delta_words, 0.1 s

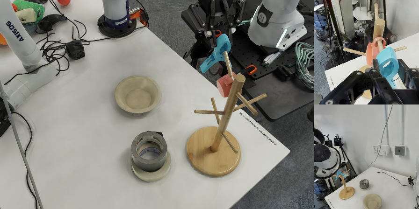R 150 474 500, 15 58 -80, -98 -3 -20, 34. Camera 823, 0 83 56, 100 0 0

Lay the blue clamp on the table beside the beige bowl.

R right 8 up 1 away 8 tipright 1 close 33
